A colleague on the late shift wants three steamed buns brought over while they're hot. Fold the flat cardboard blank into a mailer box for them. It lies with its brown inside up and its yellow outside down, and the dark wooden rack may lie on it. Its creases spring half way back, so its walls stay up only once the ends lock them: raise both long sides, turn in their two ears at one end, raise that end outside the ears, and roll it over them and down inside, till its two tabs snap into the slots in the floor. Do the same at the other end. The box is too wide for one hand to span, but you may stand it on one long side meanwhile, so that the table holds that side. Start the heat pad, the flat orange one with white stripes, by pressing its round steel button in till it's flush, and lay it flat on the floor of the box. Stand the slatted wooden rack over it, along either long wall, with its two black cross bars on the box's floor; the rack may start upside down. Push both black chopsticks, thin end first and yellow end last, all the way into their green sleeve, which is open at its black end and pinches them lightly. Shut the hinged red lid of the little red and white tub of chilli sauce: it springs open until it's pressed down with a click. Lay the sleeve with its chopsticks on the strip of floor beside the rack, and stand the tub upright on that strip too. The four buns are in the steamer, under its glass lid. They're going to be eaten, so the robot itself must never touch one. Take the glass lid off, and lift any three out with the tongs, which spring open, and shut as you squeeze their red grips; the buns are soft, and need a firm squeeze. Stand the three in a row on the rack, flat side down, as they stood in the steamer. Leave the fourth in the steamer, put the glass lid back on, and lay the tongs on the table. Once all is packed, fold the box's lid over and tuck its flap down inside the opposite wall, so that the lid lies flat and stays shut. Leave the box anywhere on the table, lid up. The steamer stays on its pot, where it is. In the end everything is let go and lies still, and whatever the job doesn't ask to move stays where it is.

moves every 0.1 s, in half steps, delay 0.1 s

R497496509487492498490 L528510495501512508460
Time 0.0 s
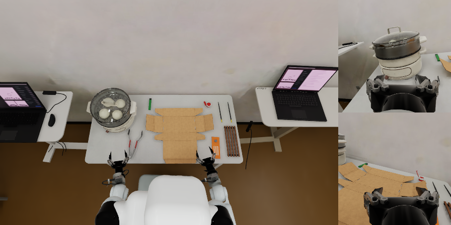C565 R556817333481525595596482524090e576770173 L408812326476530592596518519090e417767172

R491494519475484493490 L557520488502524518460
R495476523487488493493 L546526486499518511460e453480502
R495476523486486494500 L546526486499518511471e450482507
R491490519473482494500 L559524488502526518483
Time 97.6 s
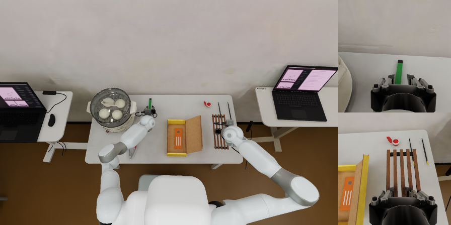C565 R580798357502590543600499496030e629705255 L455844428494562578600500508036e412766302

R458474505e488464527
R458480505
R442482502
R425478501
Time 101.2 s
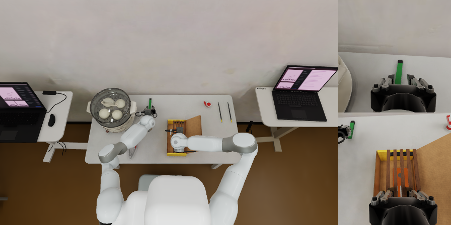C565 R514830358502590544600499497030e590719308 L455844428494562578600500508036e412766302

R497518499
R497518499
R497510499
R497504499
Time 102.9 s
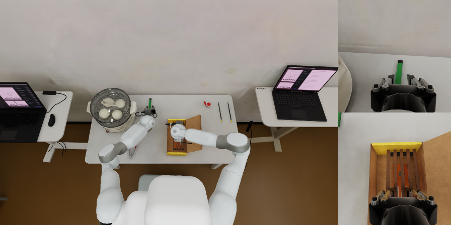C565 R514843363502595530600499498030e585728310 L455844428494562578600500508036e412766302

R509528489512500498490
R506522494516500499490
R507524487515500500490e511528488
R505520490511500501490e509526489
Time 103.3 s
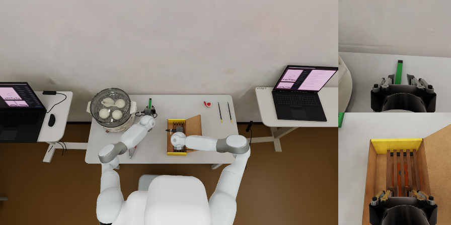C565 R514848362502591541600499498030e586731308 L455844428494562578600500508036e412766302

R510518491
R513514494
R513510496
R510510497
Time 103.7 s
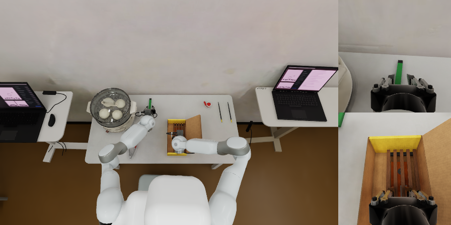C565 R515851361502590544600499498030e588734307 L455844428494562578600500508036e412766302

R508510498
R506508498499500498514
R504504499499500498507
hold
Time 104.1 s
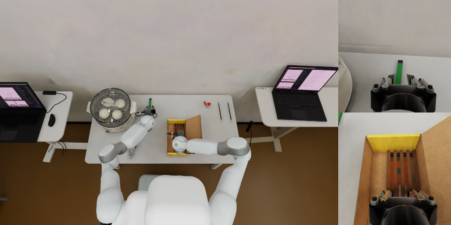C565 R516852361502590544600499498034e588735307 L455844428494562578600500508036e412766302

hold
hold
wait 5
L499502504
L499506509
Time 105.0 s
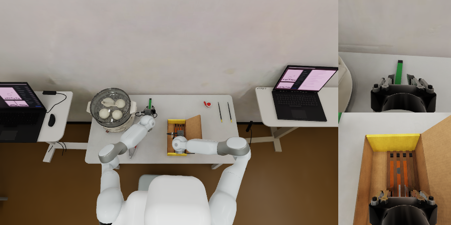C565 R516852361502590544600498498037e588735307 L455845428494562578600500508036e413766302

L499506509
L497506509
L497508511
L497504509
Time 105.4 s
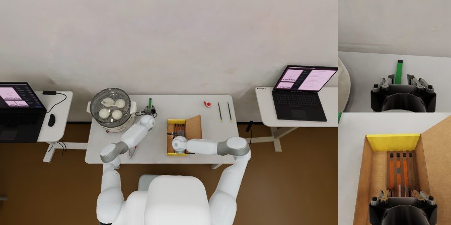C565 R516852361502590544600498498037e588735307 L455846430494562578600499508036e415766303

L495504510
L497506511
L499506509
L497506509
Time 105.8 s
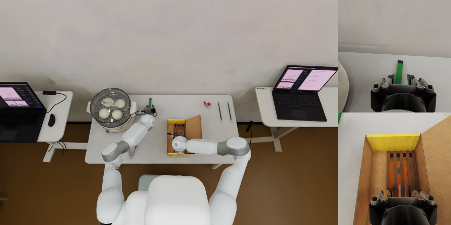C565 R516852361502590544600498498037e588735307 L455847431494562578600499508036e417765304

L495506512
L497506509
L497506509
L497508511
